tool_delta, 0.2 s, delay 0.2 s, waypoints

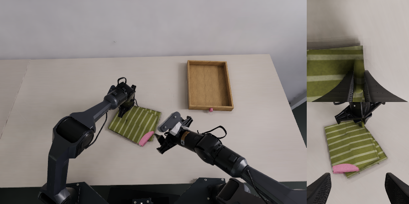R 32 692 240, -51 71 49, 69 1 72, 71. L -138 855 426, -8 97 23, 38 -19 91, 12. Camera 887, -1 89 46, 100 1 0

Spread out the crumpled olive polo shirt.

R500501501499500501499 L500498503501500501488
